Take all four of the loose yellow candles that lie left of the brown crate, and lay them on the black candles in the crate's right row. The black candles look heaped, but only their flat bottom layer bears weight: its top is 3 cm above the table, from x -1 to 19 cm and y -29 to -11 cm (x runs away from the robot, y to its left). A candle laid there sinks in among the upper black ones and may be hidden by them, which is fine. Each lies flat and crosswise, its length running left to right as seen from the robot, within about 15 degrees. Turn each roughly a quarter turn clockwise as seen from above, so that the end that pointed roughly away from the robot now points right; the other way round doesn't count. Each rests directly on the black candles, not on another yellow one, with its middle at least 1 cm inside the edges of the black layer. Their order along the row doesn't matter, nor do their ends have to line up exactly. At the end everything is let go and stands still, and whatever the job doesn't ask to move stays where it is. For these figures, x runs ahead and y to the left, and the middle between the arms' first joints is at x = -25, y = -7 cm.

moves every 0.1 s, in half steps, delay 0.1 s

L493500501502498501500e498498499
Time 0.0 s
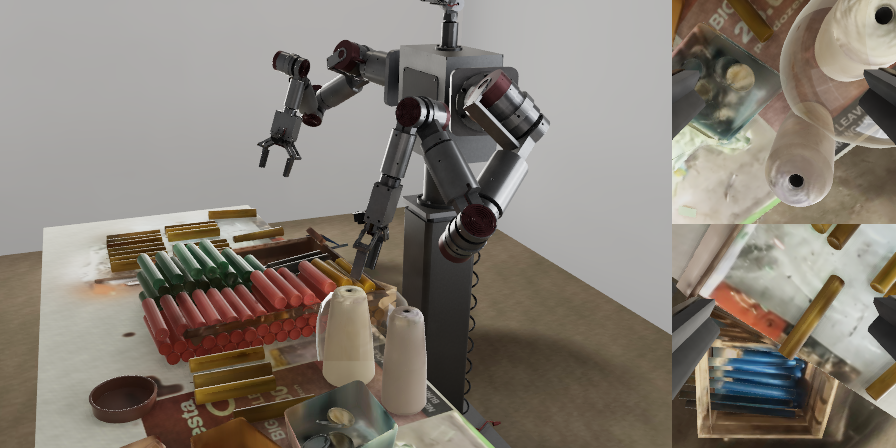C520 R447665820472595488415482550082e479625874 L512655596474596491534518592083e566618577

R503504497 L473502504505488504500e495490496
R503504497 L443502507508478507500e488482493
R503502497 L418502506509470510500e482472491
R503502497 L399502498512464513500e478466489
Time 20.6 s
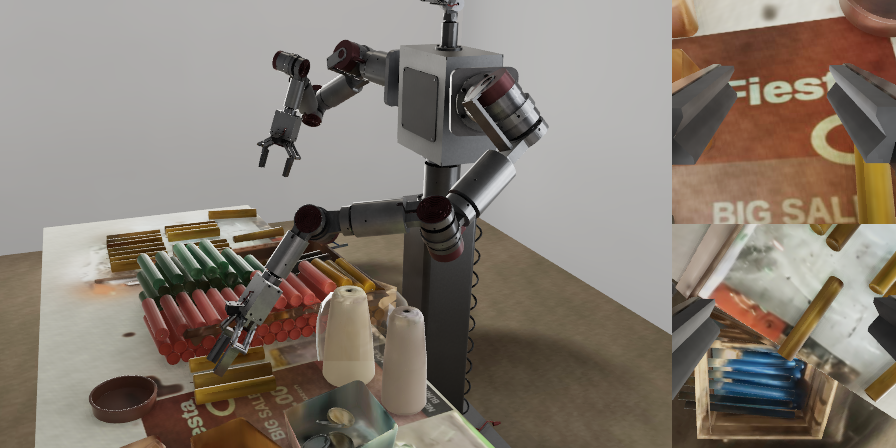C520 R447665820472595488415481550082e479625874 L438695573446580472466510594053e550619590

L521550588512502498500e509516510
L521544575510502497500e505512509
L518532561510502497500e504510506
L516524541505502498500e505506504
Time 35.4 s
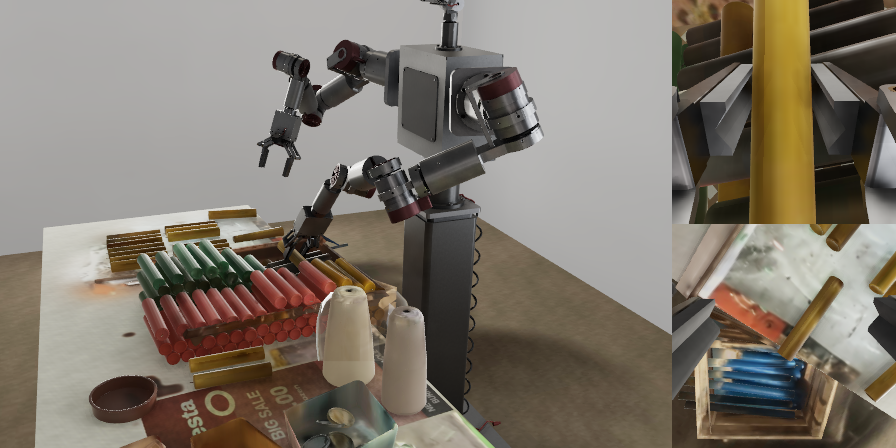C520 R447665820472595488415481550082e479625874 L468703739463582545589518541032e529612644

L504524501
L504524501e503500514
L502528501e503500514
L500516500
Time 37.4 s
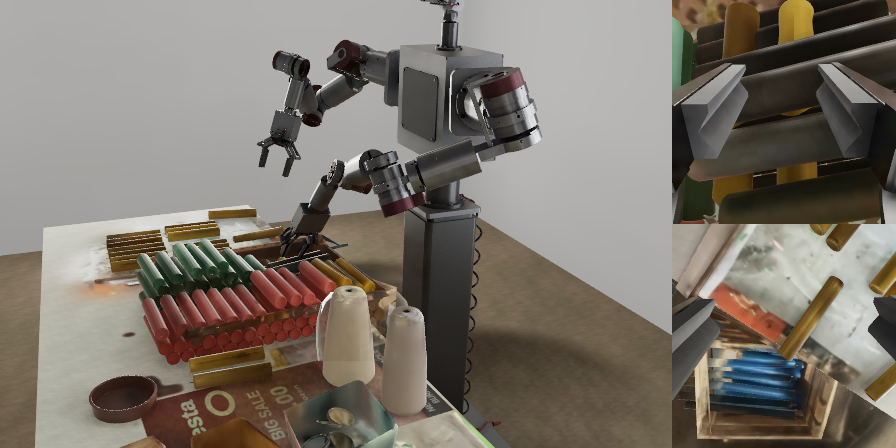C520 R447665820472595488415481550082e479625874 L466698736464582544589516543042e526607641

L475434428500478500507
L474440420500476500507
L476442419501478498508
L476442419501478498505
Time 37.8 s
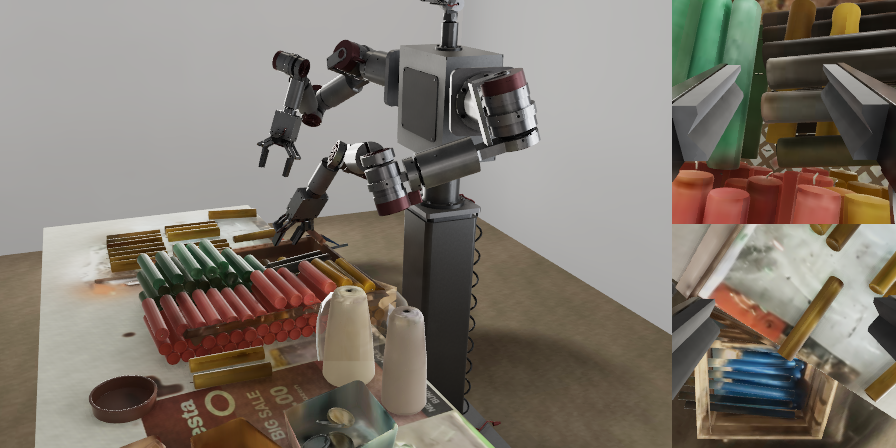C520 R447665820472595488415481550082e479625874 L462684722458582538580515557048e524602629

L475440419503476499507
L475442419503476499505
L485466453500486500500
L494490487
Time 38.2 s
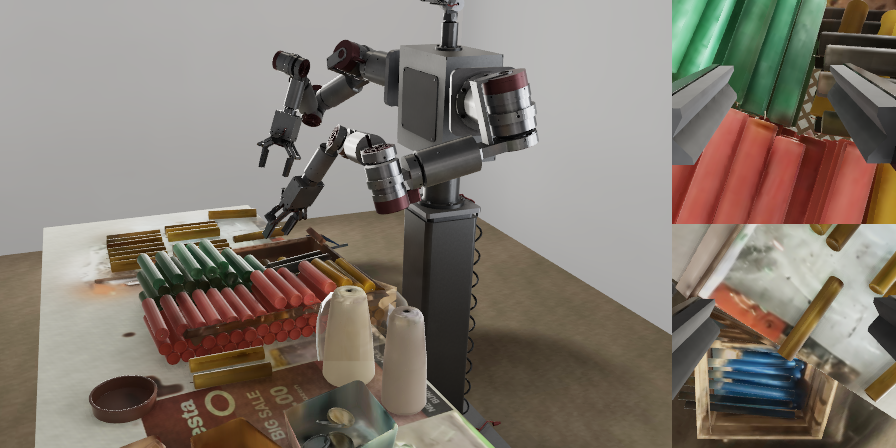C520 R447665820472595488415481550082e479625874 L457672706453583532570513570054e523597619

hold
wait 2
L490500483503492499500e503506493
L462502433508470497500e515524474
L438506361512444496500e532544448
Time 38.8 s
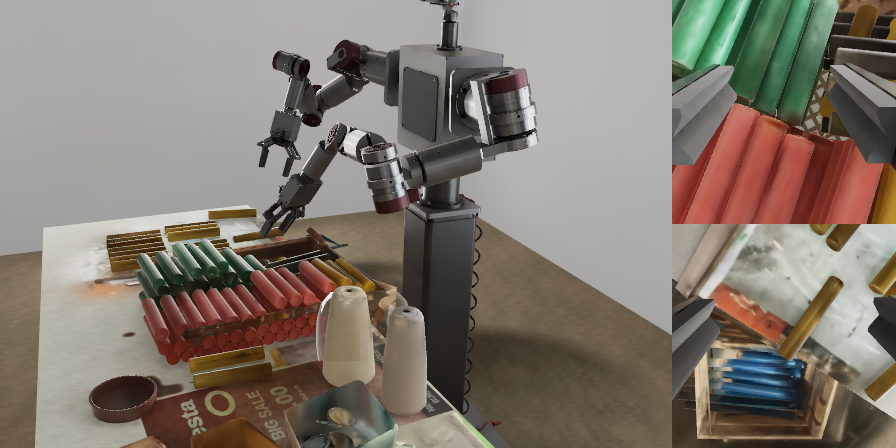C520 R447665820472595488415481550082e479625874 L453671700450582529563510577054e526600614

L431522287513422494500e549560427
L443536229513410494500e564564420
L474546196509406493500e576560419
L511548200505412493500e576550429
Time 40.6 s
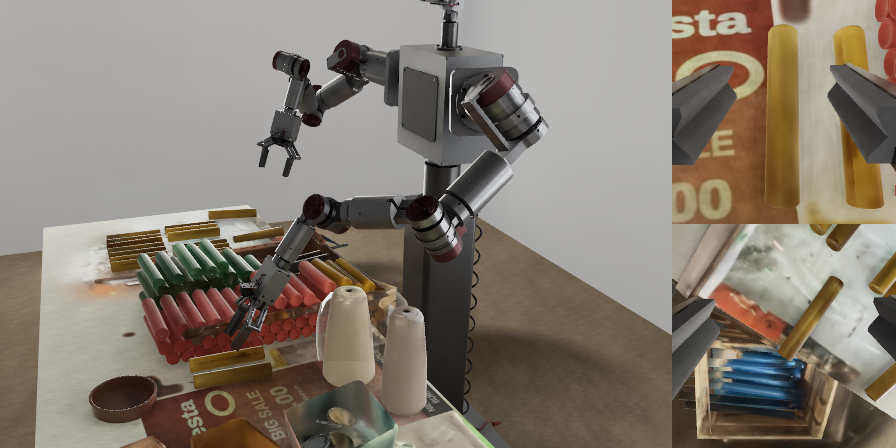C520 R447665820472595488415481550082e479625874 L440702609447583482467499594054e546621598

L500524500e497506512
L501504503
hold
hold
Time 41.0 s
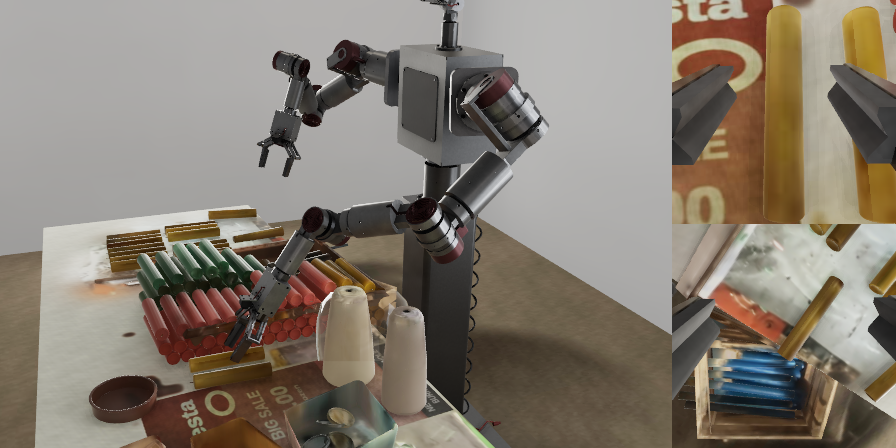C520 R447665820472595488415481550082e479625874 L440708609447583482467499594054e546623600

hold
L502512501
L502522501
L503526503498502499500
L503524503
L503524503
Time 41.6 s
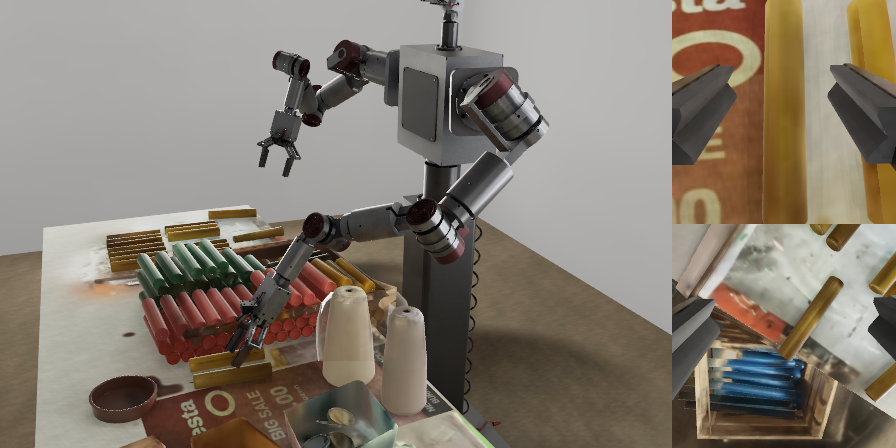C520 R447665820472595488415481550082e479625874 L441712609447583482468500595054e546624602

L501526503
L501526503
L501524503
L502522501
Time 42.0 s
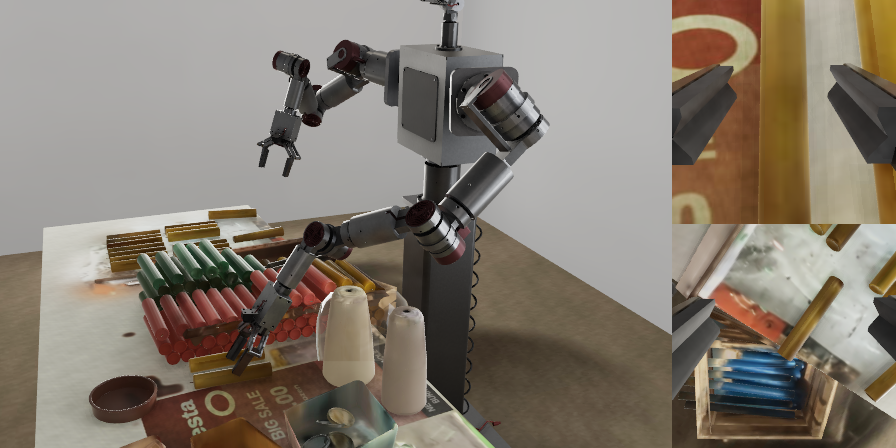C520 R447665820472595488415481550082e479625874 L441717609447583482468500595054e546626604

L500522500
L499522502
L502524501
L501514503500500500468
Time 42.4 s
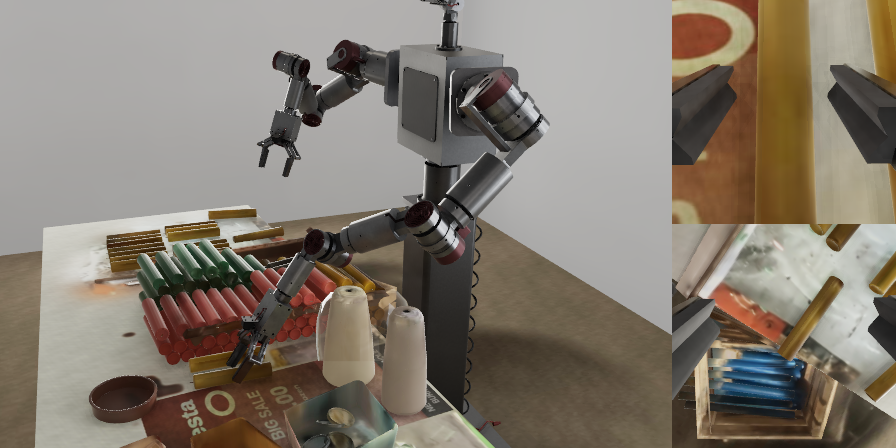C520 R447665820472595488415481550082e479625874 L441722609447583482468500595054e546627607

L501504503500500500468
L499500502500500500479
L500500500500500500490
L500500500500500500490
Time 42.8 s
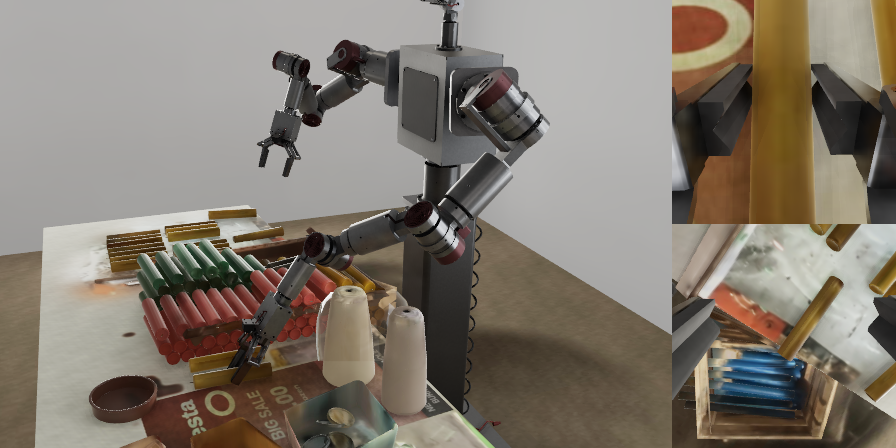C520 R447665820472595488415481550082e479625874 L441723609447583482468500595033e546627607

L500500500500500500490
L500468500
L500438500
L501414507500502500490
L501398513500506500490
L503402536500514500490
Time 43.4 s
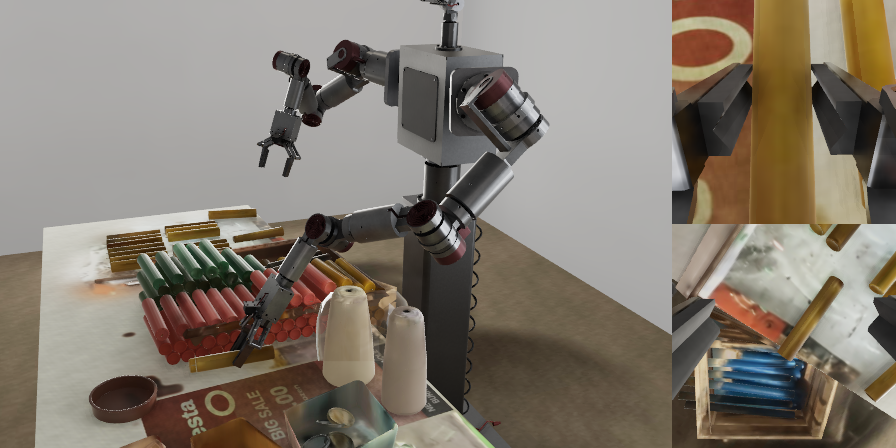C520 R447665820472595488415481550082e479625874 L442710612448583483470500595033e547624601

L507410557500518500490
L510414567499522502490
L509416573499524502490
L512418572500522500490
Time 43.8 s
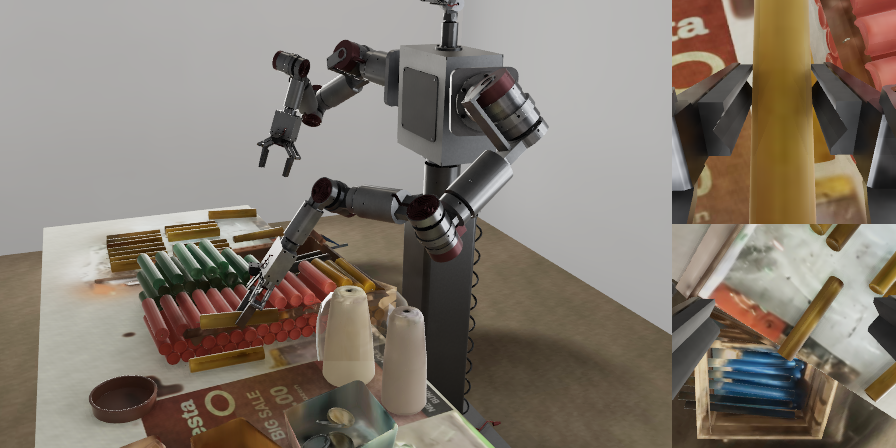C520 R447665820472595488415481550082e479625874 L444691624446583491484501599033e546620596

L510418571500522500490
L509416573499524502490
L509416573499524502490
L509418573499522502490
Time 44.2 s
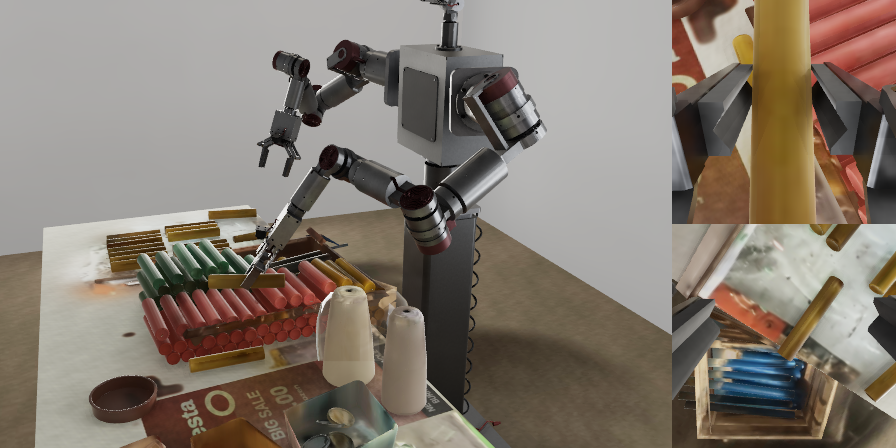C520 R447665820472595488415481550082e479625874 L447675639445583499501501600033e541614596

L509416575499524502490
L504450543500514500490
L500484511
hold
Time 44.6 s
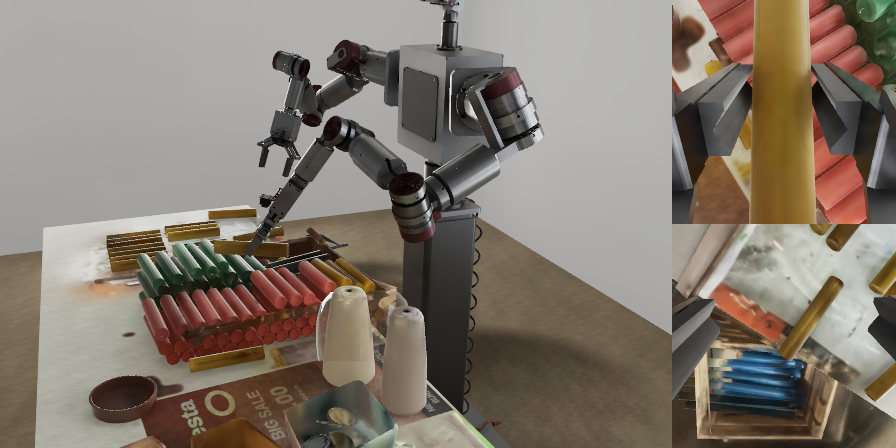C520 R447665820472595488415481550082e479625874 L449661651445583506514502599033e536609598

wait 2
L500508526498508499490e494500510
L508530592499528497490e482500534
L524554671500550494490e471502562
L545570730499566493490e461500590
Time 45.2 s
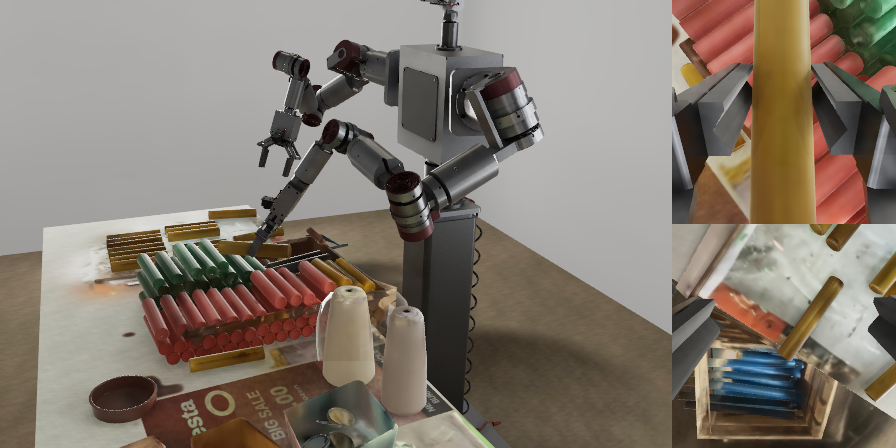C520 R447665820472595488415481550082e479625874 L450667664448584513528502596033e534609603

L568572760500576496490e460496609
L588564764502580501490e468492617
L597554740502574505490e477490616
L592540701501562507490e488490605
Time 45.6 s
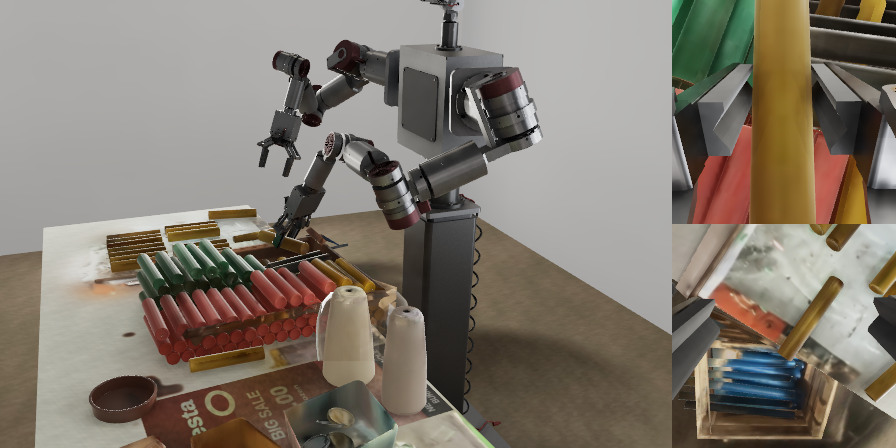C520 R447665820472595488415481550082e479625874 L466681716464585538575503566033e527608624

L574524653503548508490e495490587
L548512590502528505490e499492549
L519502533501510503490e501496520
L503498508
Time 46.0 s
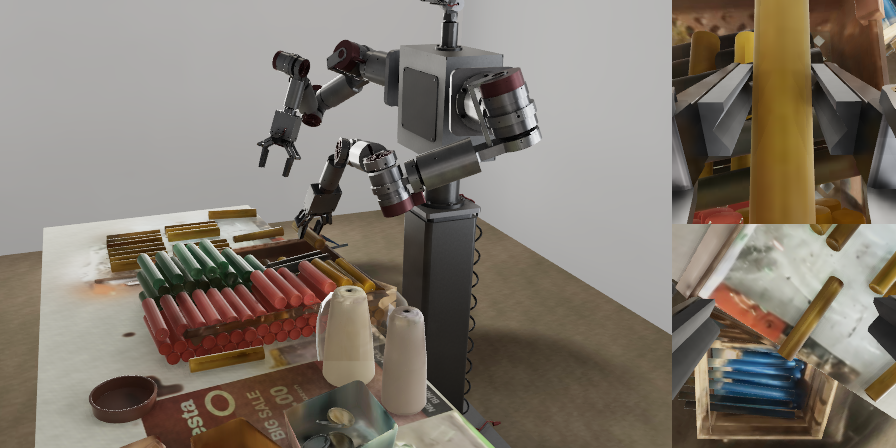C520 R447665820472595488415481550082e479625874 L479687743473583548591506541033e526607639

hold
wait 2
L500512500
L500524500
L500528500500498500490
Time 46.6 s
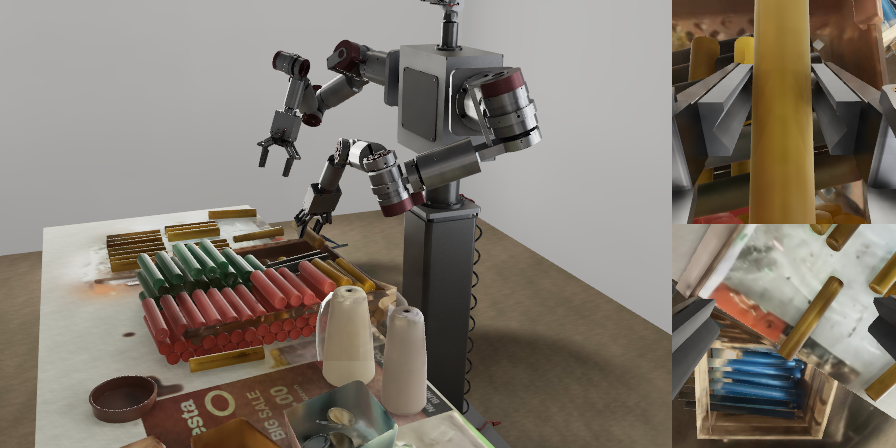C520 R447665820472595488415481550082e479625874 L478687743473583549591506540033e526607640

L502522501
L502522501
L502526501
L502528501
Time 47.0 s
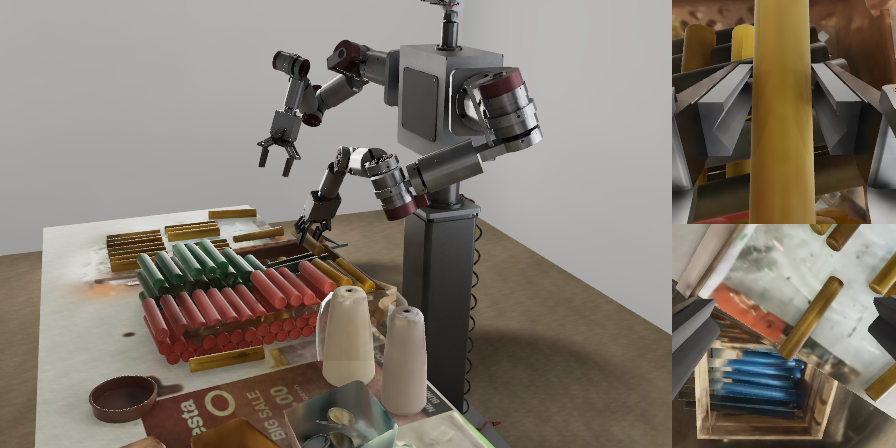C520 R447665820472595488415481550082e479625874 L478692743472583549591506541033e527609640

L503524499e500500504
L503524499e500500504
L501528498
L502528501
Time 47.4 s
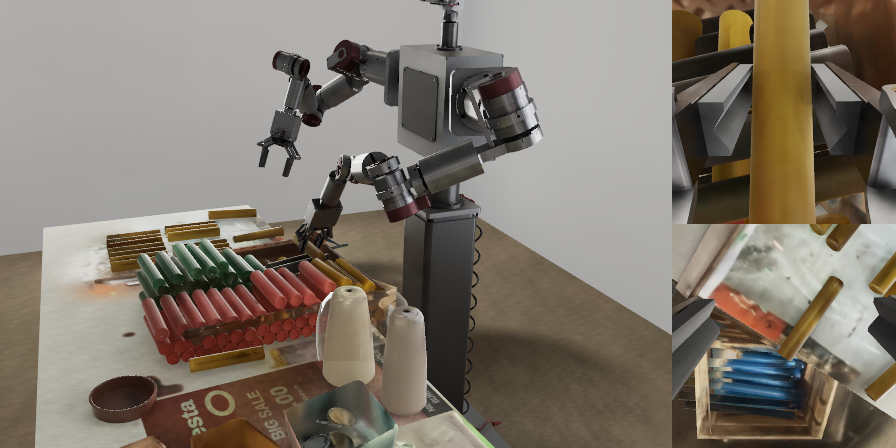C520 R447665820472595488415481550082e479625874 L478698743472583549591506541033e528611642

L502524501
L502524501
L502528501
L502530501
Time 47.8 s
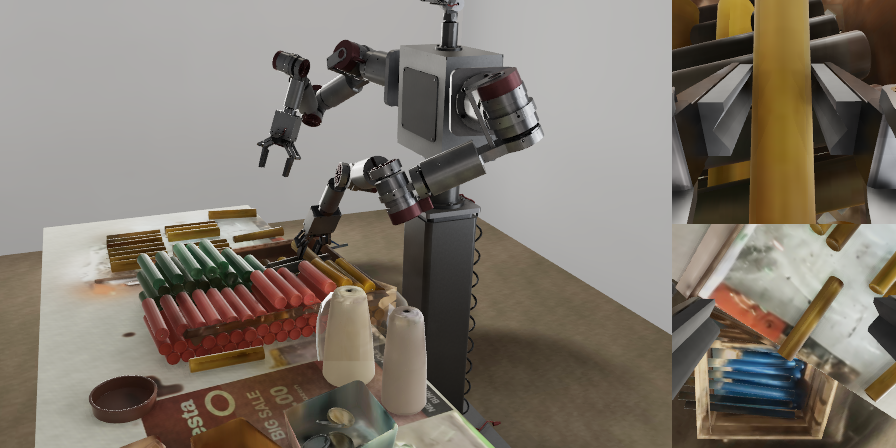C520 R447665820472595488415481550082e479625874 L478703743472583548591507541033e529613643

L502524501
L502524501
L502526501
L504516501e499496508
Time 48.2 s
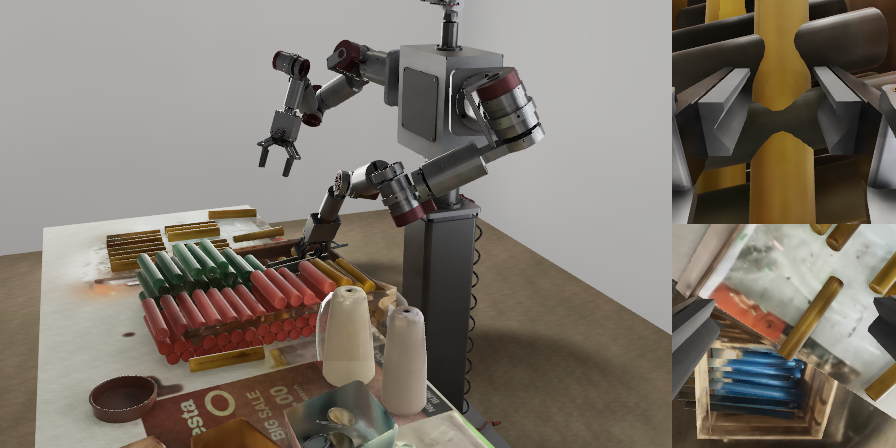C520 R447665820472595488415481550082e479625874 L478708743472583548591507541033e531615645

L502516501e498494510
L493524497
L489516496
L488504497
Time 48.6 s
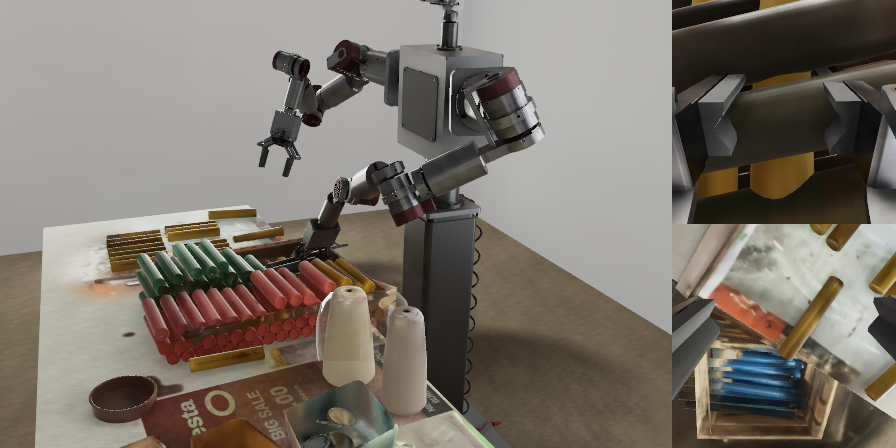C520 R447665820472595488415481550082e479625874 L477712742472583548591507541033e531615647

L485504494
L484504496
L492502499501498498514
L498498499501498498509
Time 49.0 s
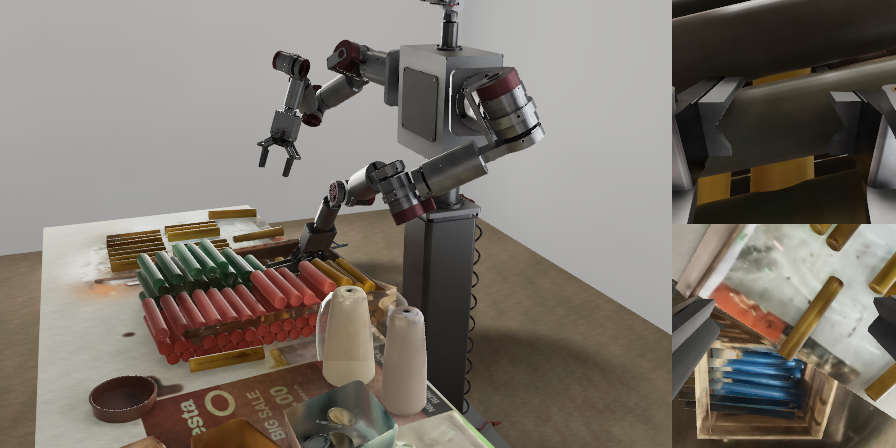C520 R447665820472595488415481550082e479625874 L475714741473583548591506541034e532615648

L500498500500500500505
hold
hold
hold
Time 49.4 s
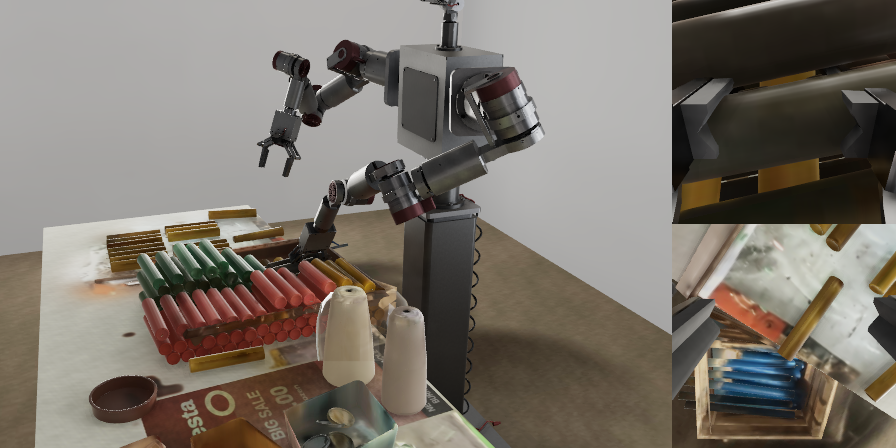C520 R447665820472595488415481550082e479625874 L475714742473583549591506541042e531614648

L500476500
L500450500
L493424491500498500500
L489410485500496500500
